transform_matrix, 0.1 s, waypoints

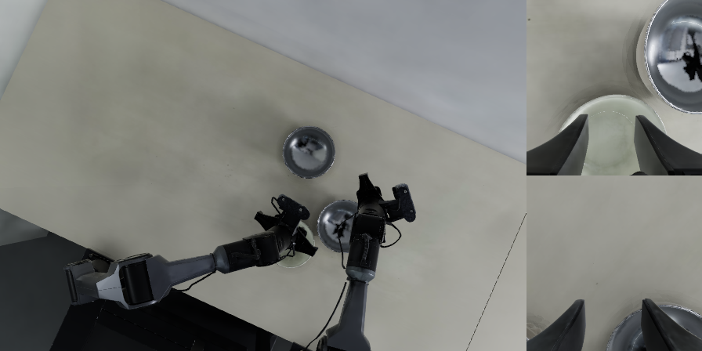R 463 -257 145, 33 -15 -93, -74 -65 -16, 40. L 324 -108 116, 26 -25 -93, -13 -97 22, 33. Camera 373 -3 1327, 3 1 -100, 42 -91 0
right matrix: 0.581 -0.744 0.330 0.463 -0.744 -0.650 -0.155 -0.257 0.330 -0.156 -0.931 0.145; gripper: 0.040
left matrix: 0.957 -0.131 0.259 0.324 -0.063 -0.966 -0.252 -0.108 0.283 0.225 -0.932 0.116; gripper: 0.033

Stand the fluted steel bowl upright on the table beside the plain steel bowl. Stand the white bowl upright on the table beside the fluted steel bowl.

right matrix: 0.648 -0.678 0.347 0.456 -0.686 -0.717 -0.121 -0.213 0.331 -0.160 -0.930 0.141
left matrix: 0.987 -0.090 0.131 0.300 -0.053 -0.963 -0.264 -0.081 0.150 0.254 -0.956 0.110; gripper: 0.035
